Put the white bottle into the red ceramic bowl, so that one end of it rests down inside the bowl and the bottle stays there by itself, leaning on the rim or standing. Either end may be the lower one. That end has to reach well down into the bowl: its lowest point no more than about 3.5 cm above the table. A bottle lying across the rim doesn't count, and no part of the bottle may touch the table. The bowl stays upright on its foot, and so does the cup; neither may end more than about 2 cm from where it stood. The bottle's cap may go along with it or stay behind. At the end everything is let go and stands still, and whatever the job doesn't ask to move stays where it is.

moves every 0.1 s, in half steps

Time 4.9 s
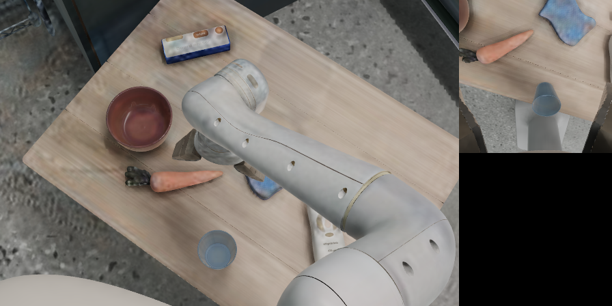C571 R495783341497600491403499525128e537669271

R509504501e503502501
R532514501497494499500e511508500
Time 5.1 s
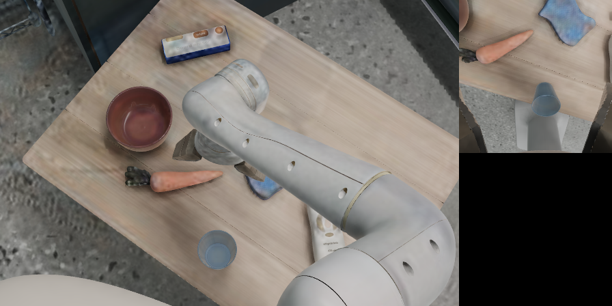C571 R496783341497600491403499525128e537669271

R565530501497488499500e522516500
R595544496495486498500e532522499
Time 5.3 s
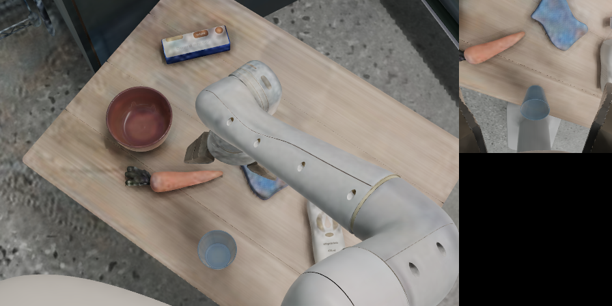C571 R503787341498599490402500518128e539671272

R616552491493486498500e539528496
R630558481493484498500e545532494
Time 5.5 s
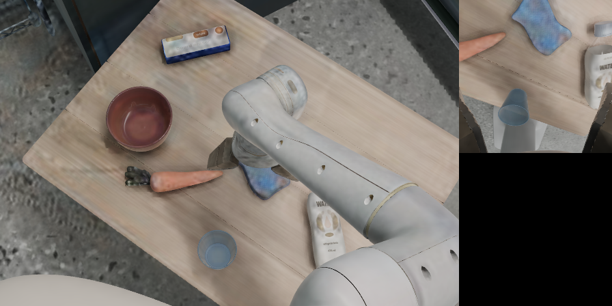C571 R515792340499599488401500510128e543673271

R639564471491482499500e550536490
R636562464489482500500e549536488
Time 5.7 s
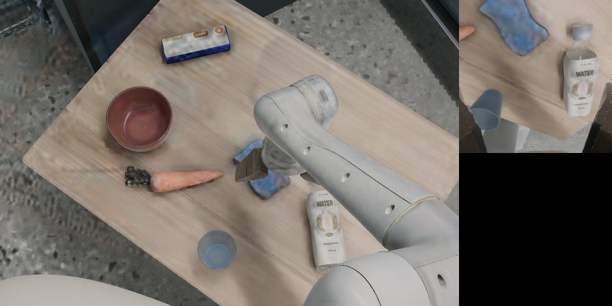C571 R529798337500599485400501502128e548677270

R623560458489484500500e544534488
R604552459492486501500e539530485
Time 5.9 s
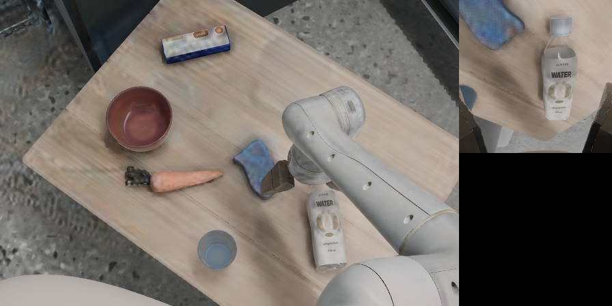C571 R540804333501598482400501495128e552680269

R580540463494490502500e531524486
R553524476496496501500e520514490
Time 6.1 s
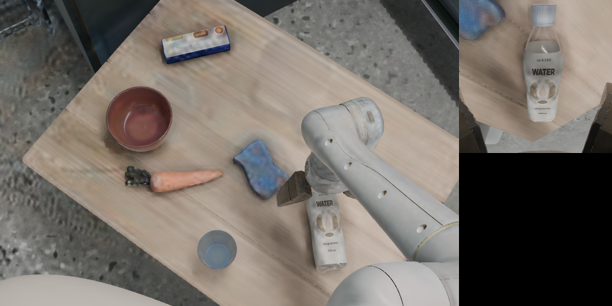C571 R546807330501598480400500492128e554682268

R524510489e507506497
R506504498
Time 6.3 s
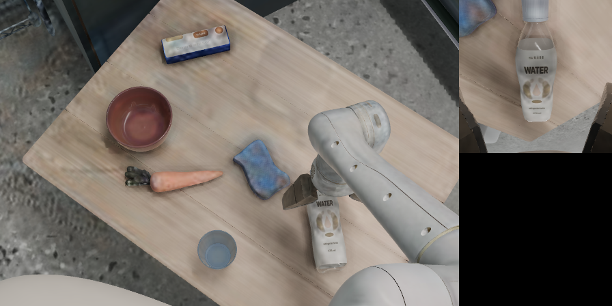C571 R549808329501598479400500492128e555682267

hold
hold
hold
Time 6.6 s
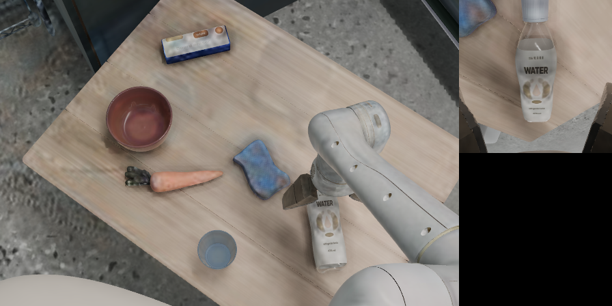C571 R549808329501598479400500492128e555682268

R502512499499498498470
R503524497499498498470
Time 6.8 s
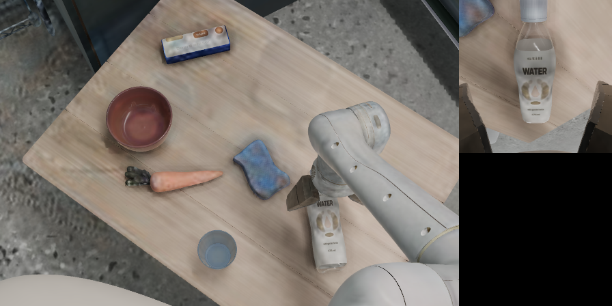C571 R549809329502598479400500492116e555683268

R501530497498500501482
R499530498
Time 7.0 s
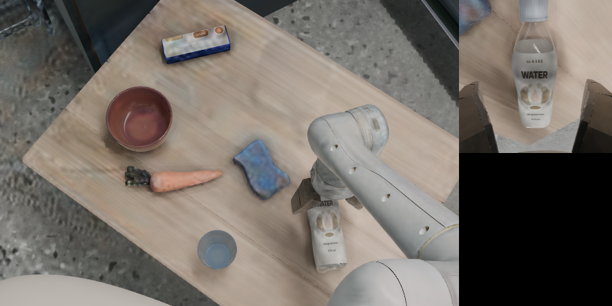C571 R549812329502598479400500491099e556684269

R500530500
R499530498
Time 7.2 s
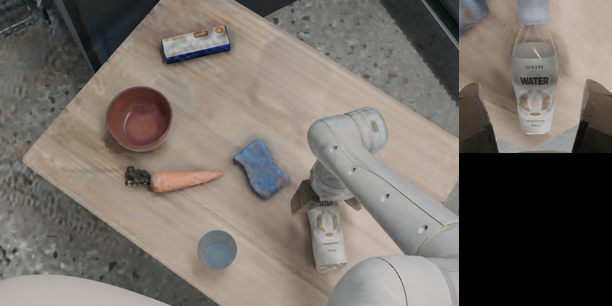C571 R549815329501598479400500492098e556686270

R500530496
R500528496
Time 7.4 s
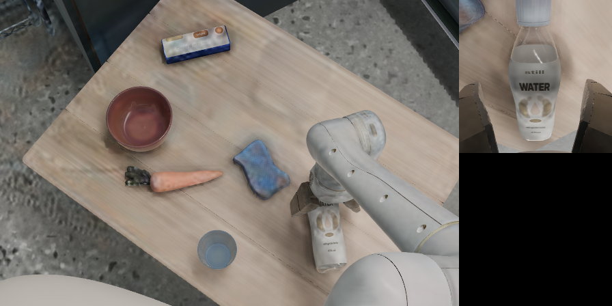C571 R549818328501598479400500492098e556687271

R501528497
R501530497
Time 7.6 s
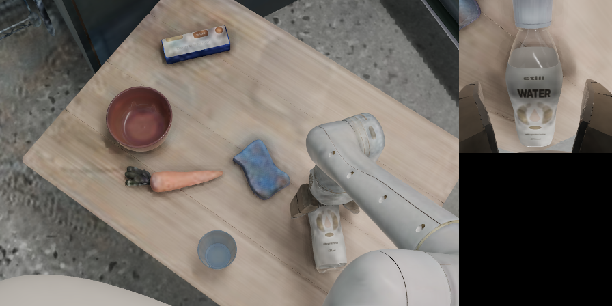C571 R549820328501598479400500492098e557688272

R500532496
R499528496
